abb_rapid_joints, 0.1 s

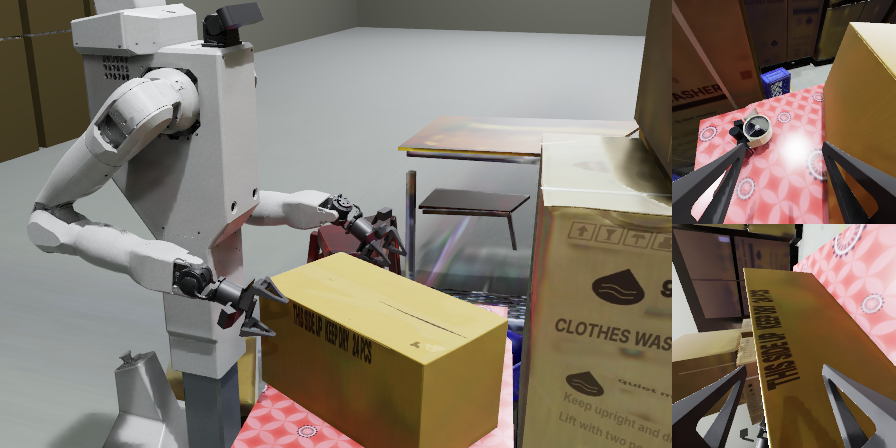R joints 48 0 -8 131 -94 -10 -12, 338 -249 251, 94 7 -33, -33 -3 -94, 89. L joints -22 10 -3 -120 3 35 9, 490 192 246, 86 -21 -47, -25 -97 -2, 89. Camera 976 -1586 1013, -33 88 -34, 94 35 0
T_ROB_R: MoveAbsJ [48.0,0.0,-7.6,130.6,-93.9,-9.9,-12.0], vmax, fine, tool0;
T_ROB_R: g_MoveTo 89.2;
T_ROB_L: MoveAbsJ [-21.8,10.3,-2.7,-120.1,3.1,35.4,9.0], vmax, fine, tool0;
T_ROB_L: g_MoveTo 89.2;

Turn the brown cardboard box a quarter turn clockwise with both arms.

T_ROB_R: MoveAbsJ [49.3,-1.0,-7.7,129.4,-94.5,-11.8,-10.0], vmax, fine, tool0;
T_ROB_L: MoveAbsJ [-16.7,12.9,-4.8,-117.1,2.3,38.0,11.4], vmax, fine, tool0;
